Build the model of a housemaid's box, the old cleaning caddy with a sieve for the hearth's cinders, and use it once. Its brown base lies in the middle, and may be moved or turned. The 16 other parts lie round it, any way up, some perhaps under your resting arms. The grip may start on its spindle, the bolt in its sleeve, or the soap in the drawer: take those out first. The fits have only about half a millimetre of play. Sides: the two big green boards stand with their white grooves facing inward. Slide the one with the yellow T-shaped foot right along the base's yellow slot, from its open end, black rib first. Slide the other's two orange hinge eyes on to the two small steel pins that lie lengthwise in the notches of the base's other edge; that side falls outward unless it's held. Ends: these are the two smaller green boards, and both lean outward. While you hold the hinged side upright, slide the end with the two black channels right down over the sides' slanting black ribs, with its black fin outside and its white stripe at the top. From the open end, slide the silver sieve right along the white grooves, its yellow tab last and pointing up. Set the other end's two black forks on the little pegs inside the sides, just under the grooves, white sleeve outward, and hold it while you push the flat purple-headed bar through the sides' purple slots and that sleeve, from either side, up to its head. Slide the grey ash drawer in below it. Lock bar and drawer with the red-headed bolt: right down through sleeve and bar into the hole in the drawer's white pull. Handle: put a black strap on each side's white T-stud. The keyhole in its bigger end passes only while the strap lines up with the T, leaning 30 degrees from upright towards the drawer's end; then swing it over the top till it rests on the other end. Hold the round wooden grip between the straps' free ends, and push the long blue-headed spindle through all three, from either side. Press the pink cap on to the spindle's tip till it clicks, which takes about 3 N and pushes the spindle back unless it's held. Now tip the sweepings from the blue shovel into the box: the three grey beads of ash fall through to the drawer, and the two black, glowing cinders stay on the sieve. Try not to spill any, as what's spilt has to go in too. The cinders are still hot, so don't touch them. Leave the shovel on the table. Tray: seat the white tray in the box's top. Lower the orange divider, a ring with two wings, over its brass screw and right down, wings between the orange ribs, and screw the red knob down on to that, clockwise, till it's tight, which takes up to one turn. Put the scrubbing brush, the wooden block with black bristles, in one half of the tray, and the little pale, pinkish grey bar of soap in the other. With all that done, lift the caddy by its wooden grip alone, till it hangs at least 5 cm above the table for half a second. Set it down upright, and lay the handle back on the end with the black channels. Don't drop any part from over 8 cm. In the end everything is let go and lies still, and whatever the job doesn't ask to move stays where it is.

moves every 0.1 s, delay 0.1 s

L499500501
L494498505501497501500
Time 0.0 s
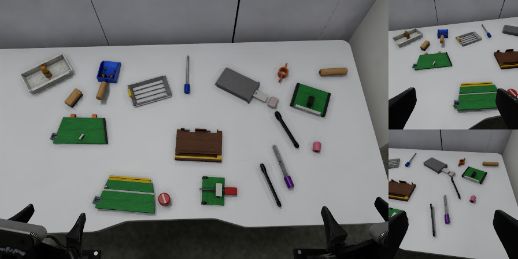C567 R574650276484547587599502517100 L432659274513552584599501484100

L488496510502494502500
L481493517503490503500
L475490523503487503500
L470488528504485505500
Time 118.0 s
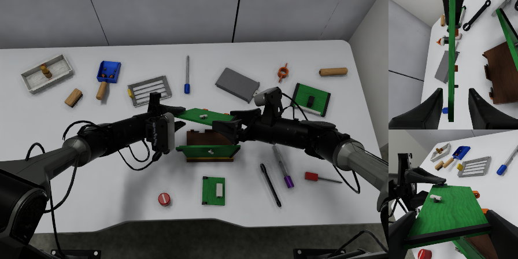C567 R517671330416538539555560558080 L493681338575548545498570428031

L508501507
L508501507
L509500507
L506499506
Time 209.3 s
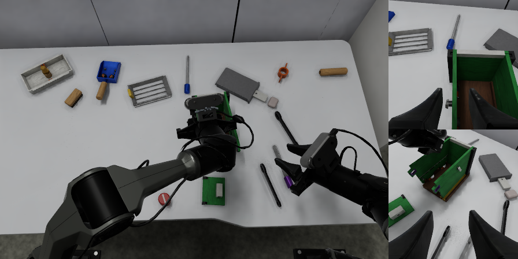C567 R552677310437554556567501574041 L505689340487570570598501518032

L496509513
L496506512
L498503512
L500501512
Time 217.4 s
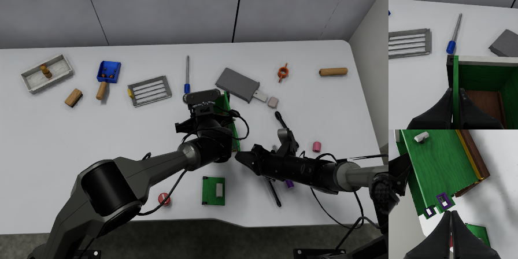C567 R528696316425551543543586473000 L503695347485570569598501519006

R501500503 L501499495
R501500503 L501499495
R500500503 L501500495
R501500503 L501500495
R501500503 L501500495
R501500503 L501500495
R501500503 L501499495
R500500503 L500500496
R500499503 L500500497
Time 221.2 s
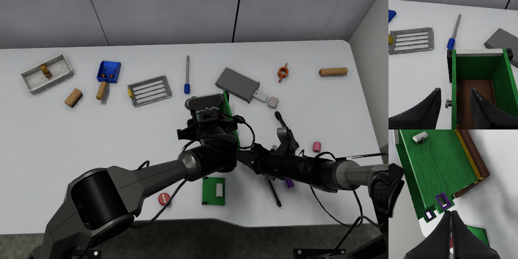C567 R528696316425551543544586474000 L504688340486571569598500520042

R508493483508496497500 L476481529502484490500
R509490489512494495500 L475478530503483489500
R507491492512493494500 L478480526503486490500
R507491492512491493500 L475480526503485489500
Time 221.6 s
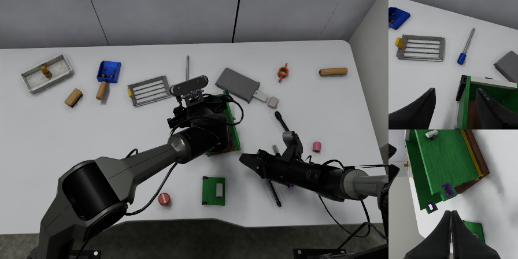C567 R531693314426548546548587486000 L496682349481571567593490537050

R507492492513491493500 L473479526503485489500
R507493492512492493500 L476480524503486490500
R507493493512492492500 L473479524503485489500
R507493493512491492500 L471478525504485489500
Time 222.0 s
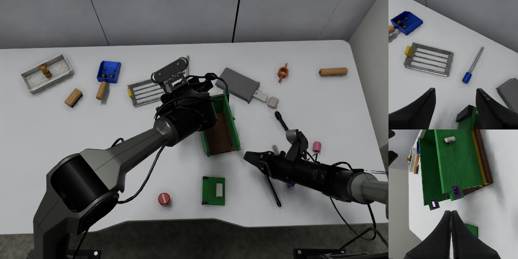C567 R533690314425547547553585500000 L489677356479572566586482548050

R507495492511492492500 L473479522504486489500
R508495493512492491500 L471478522504485489500
R508494494513492490500 L469477522504485489500
R508495494512493491500 L471478521504486490500
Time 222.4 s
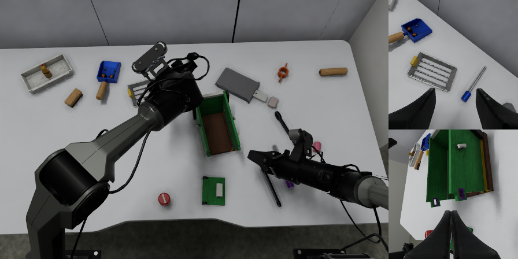C567 R535687314425546548558580515000 L480671362477572565576471559050

R508496493512493490500 L468477520505486490500
R510497494512493489500 L467476520505486489500
R509498494511493490500 L468477518505486490500
R510498493511493489500 L466476517505486490500
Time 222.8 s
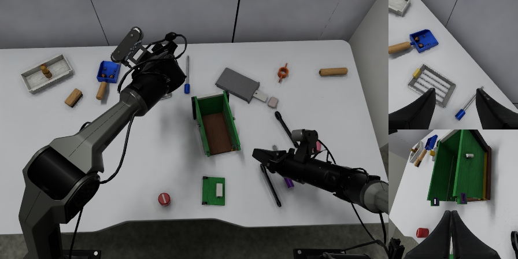C567 R538684314426545549563571530000 L470665368474572565563462568050

R510498493511493489500 L465475516506486489500
R509497494511493489500 L465476515506486489500
R510498494511493488500 L464475515506486489500
R510498495512494488500 L463474514506486490500
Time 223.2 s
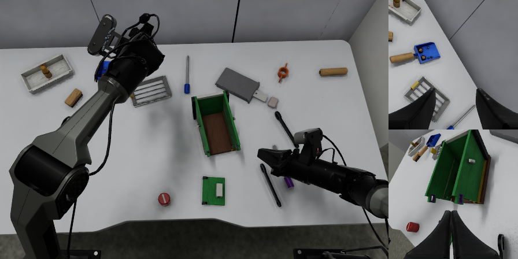C567 R540682313427546550567561542000 L459658373473572564548452574050

R510498495511494488500 L464475513506487490500
R510499495511494488500 L462474511507487490500
R511499495511494488500 L462474510508487490500
R511499495511494488500 L462474509508487490500
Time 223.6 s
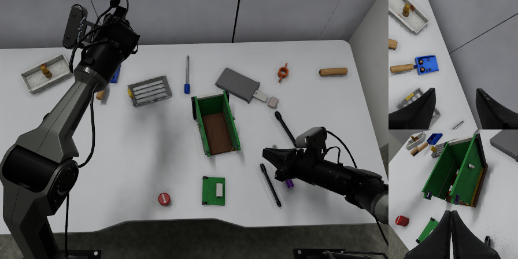C567 R543680313428547551570547554000 L448651376470571564532445577050

R512498495512494486500 L461481508505486488500
R514498494514493484500 L461489507503486486500
R514498494513493483500 L474510504497491486500
R513499495512493484500 L489528502492496487500
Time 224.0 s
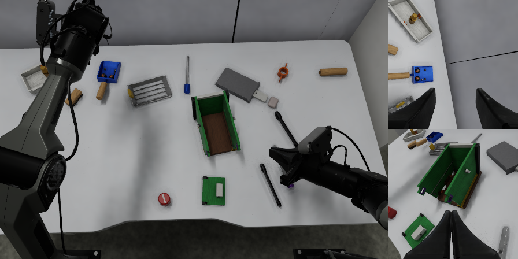C567 R546678312431549554571530564000 L435646378470572562513438578050

R512501495510494486500 L501536501490499489500
R512500495510495486500 L506544499488501488500
R513500495511495485500 L506549497486501488500
R512500495509495487500 L504544497487500489500
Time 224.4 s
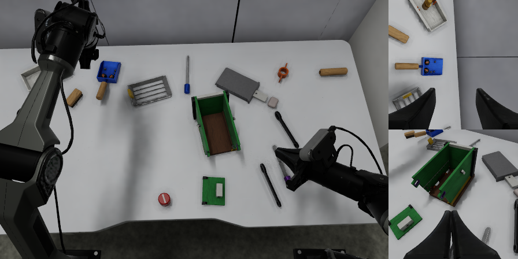C567 R550676311434551556569512571000 L435656377479582554503445584050

R508503496505497491500 L504543497488500488500
R505504496502498494500 L506545495487500486500
R502504496501499497500 L504538495489500488500
R502503497 L506539495489499486500
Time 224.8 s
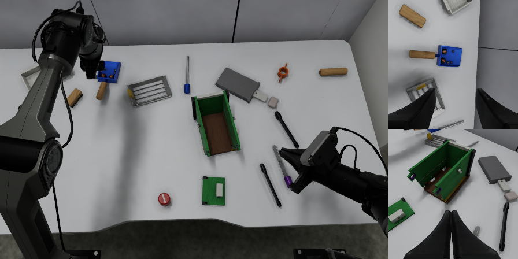C567 R552676311436552557567502574000 L438669375491590543497457590050

R502503497 L507542494488498485500
R502504497 L505532495491498488500
R502503497 L506534494490498486500
R501503497 L508535494490498484500
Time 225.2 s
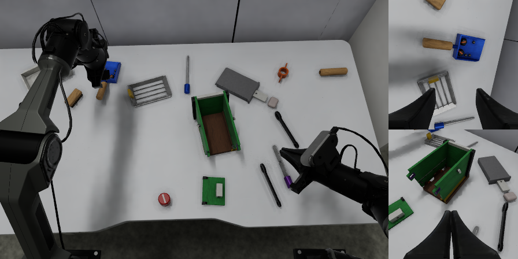C567 R552676311437553557567501574000 L440679373504595532490469594050

R501503496 L509538493489496480500
R501503496 L509537493489496480500
R501503497 L506527496492496485500
R501504497 L505522498494496487500
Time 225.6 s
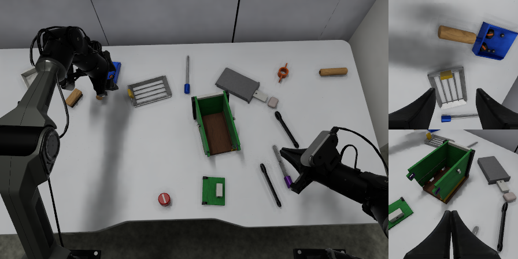C567 R552676311437552557567501574000 L443689370522595521482483597050

R501504496 L505519499495496488500
R501504497 L504518499495496488500
R501504496 L502517499495496490500
R501504496 L502515500496496491500
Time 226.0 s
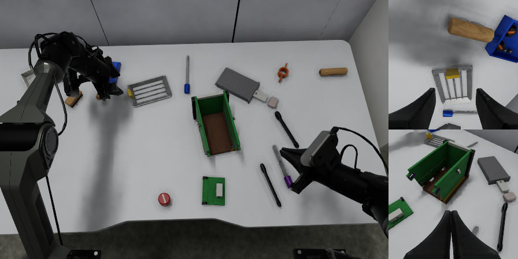C567 R552676311437552557567500574000 L445694369534593517477491597050

R501504497 L501513500496496491500
R501504496 L501513500497495491500
R501504496 L501513500497495490500
R501504497 L501514501497495491500
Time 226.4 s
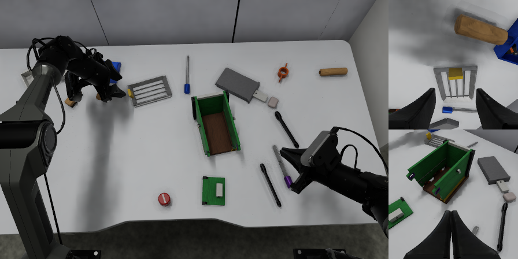C567 R552676311437552557567500574000 L447697368542590515473496596050

R501504496 L500511502498496494500
R501504496 L498508502499497497500
R501504496 L497506502
R501504496 L497505502
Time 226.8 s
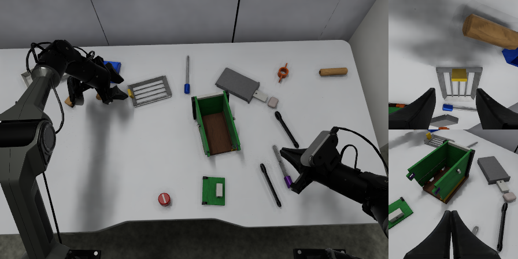C567 R552676311437552557567500574000 L448699368547587514470500595050

R501504496 L497505502
R501504496 L497505502
R501504496 L497505502
R500504496 L497505502
R500503497 L497505502
R500502498 L497505502
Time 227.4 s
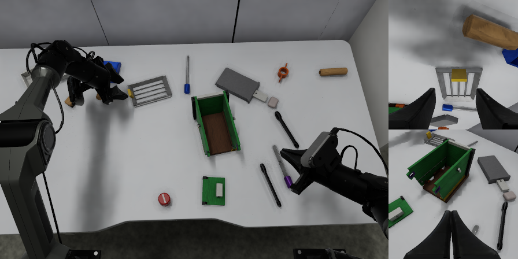C567 R552676311437553557567500574000 L447699368547587515470500595050

L498504501
L499502501
R500502499
R500502499
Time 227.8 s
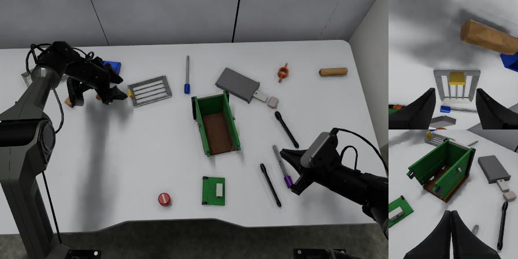C567 R552676311437553557567500574000 L447700369547587515468500595050

hold
hold
hold
hold
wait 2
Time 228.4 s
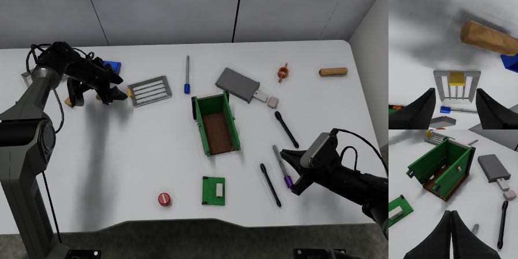C567 R552677310437553557567500574000 L447700369547587515468500595050

hold
L504506502
L508512503
L511515504
L509511503
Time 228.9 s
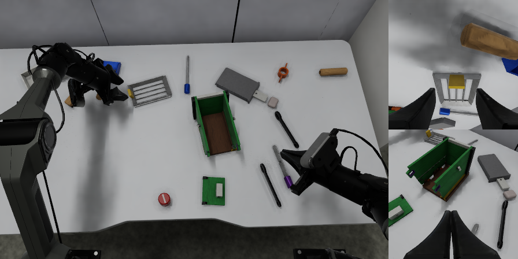C567 R552677311437553557567500574000 L447702369547587515468501595050

L510509502
L509508502
L509508502
L509508502
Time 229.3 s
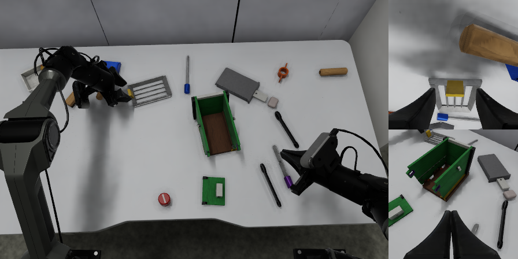C567 R552677311437553557567500574000 L449706370547587515467501594050

L509507502
L509506503
L509506503
L508503502
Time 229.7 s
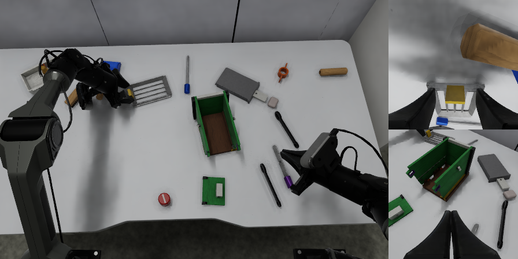C567 R552677311437553557567500574000 L450709370546587515467501594050

L506500501
L505499501
L505499501
L505499501
L505499501
L505499501
L505499501
L505499501
L504499500
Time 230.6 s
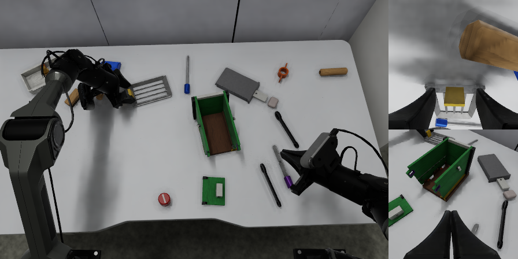C567 R552677310437553557567500574000 L451710371547587516467501594050

L503500500
hold
hold
L501500499500501500460
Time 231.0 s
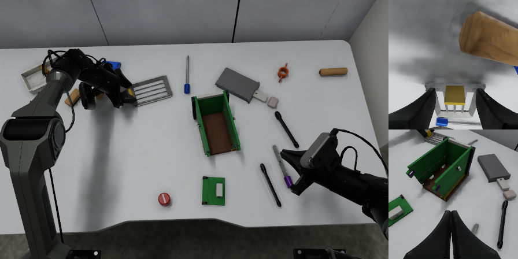C567 R552677310437553557567500574000 L452709371547587516468500595050

L501500499500501500460
L500500500500500500465
L500500500500500500478
L500500500500500500478
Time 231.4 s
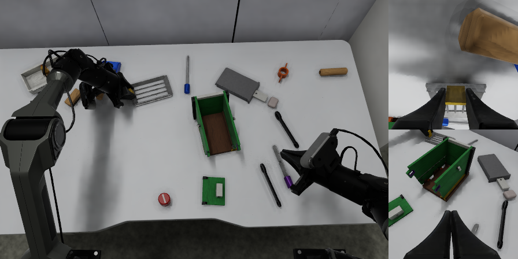C567 R552677310437553557567500574000 L452709371547587516468500595024

L500500500500500500478
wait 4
R514499507499507500500 L499487500
R528498514499513500500 L499475500
R527498515499513500500 L499474500
R529496515500513500500 L495465505505500501490
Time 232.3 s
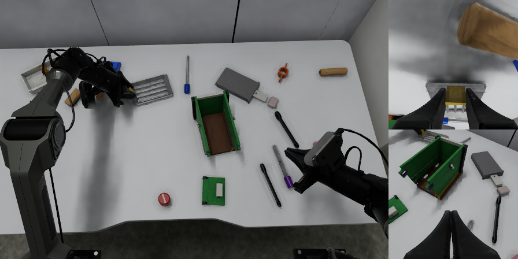C567 R556677312442554561572500569000 L452707371547587516468500595024

R530496514500513500500 L491458511509500501490
R533496515500514501500 L488454514512501502490
R534497514500515501500 L485452516514501502490
R535497513499515501500 L483452517515501502490
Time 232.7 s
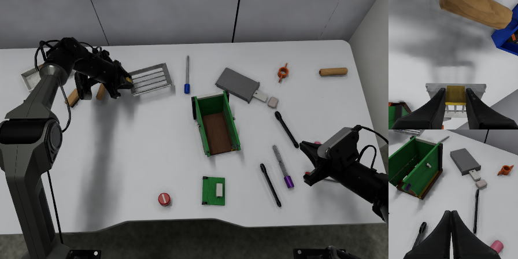C567 R565676316451554568581499559000 L452697375547585523469492595024

R535497512499515501500 L481452518516501503490
R527497510499511501500 L484462513513501503490
R527498507500511501500 L485461512513500503490
R530498507500512501500 L484458512514500503490
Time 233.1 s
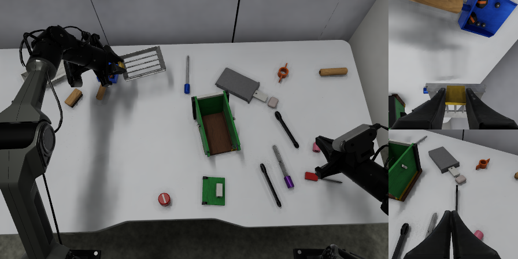C567 R575675319461554574588499547000 L448685379546582533471479593024

R535497507500514501500 L482451514516500503490
R527497507500511501500 L484459512514500503490
R528497505500511502500 L483458511514500503490
R531497504500512502500 L483455510515500504490
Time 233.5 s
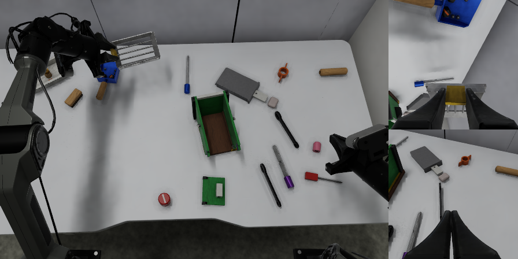C567 R583675320470555578593499536000 L445675383545579543473467590024

R536496503500514502500 L482449511517500504490
R527496503500511501500 L485457509514499503490
R528497502500511501500 L484456507514499503490
R531497500500512501500 L484453506514499504490
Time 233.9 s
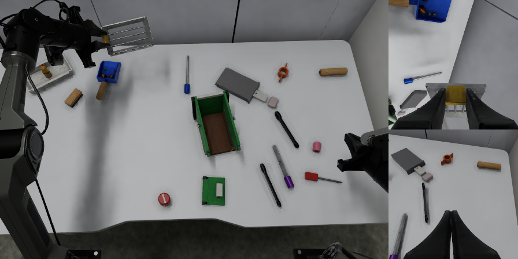C567 R592674320479555581597499525000 L442664386543574552475454585024

R537496499500514501500 L482447506516499504490
R528497500501511501500 L485455505514499503490
R529497498501511501500 L484455503514499504490
R532497497501512502500 L484453502515498505490
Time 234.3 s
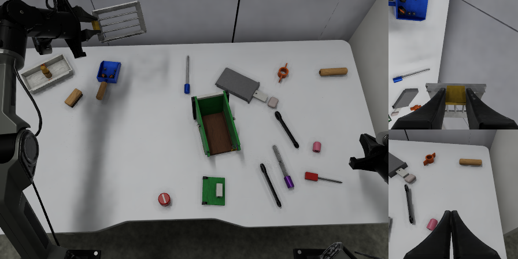C567 R601673319489554583599500513000 L438653387541569560478443579024

R537496495500514501500 L483446502517498505490
R528496497501511501500 L485454501514498504490
R517498499500507501500 L484453500514498504490
R509499501500503501500 L484452498515498505490
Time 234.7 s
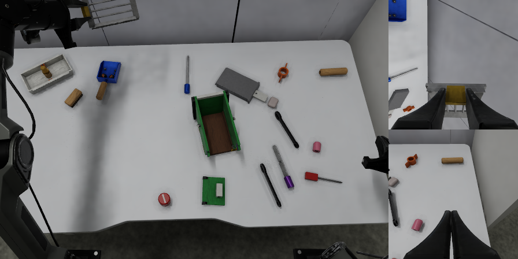C567 R609672317499554584600500502000 L436641388538562568480433572024

R506499502 L482447497517498506490
R505499502 L485454497514498505490
R505500501 L485452496514498505490
R505500501 L485450494515498505490
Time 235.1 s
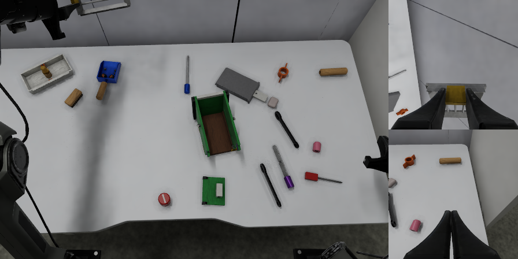C567 R610672318500554584600500501000 L433630388536555576484424563024

R505500501 L484446491516498506490
R504500501 L486455493514498505490
R504500502 L487453491514498505490
R504500502 L486451489515498505490
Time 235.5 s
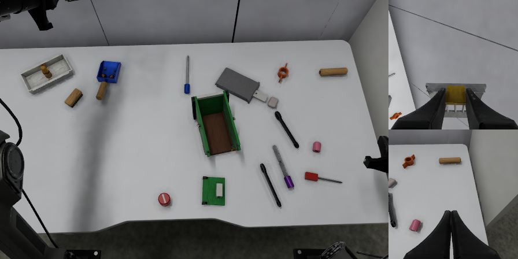C567 R610672317500554584600500500000 L430619386533548581488417554024

R504500502 L485446487516497506490
R504499502 L487454489514497505490
R504499501 L490452488515498508490
R503499501 L492450486517499511490
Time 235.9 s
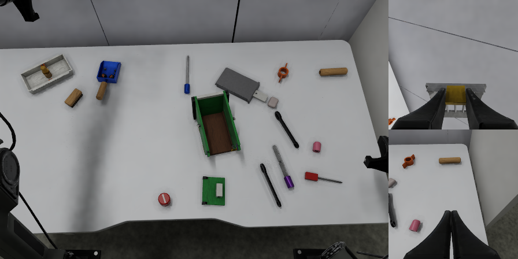C567 R610672318500554584600500500000 L427608384531539587492410544024

R503500501 L492460488514499510490
R503500501 L500478493510500514490
R503500501 L507496499507502518490
R503500501 L513509503505504523490
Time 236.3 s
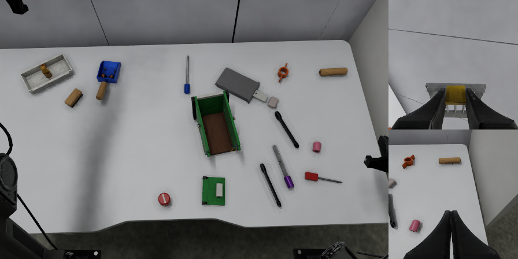C567 R610672318500554584600500500000 L427600382528534590504406534024

R503499501 L517515504504505524490
R502499500 L518516504504506525490
R502499500 L517514503504506525490
R502500500 L517511501505507525490
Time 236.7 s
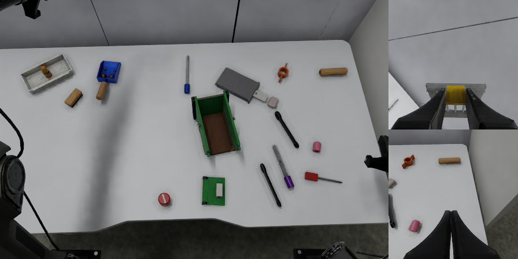C567 R611672318500554584600500500000 L435607384527540588530410532024

L516511501505507524490
R502499500 L516511500505508524490
L517509500505508524490
L517508499506508524490
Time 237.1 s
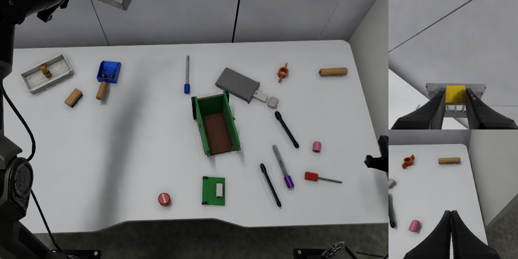C567 R611672318500554584600500500000 L442614384526546585555421526024

L517509499506509523490
L517510499506509523490
L517507498507510523490
L518506497507510523490
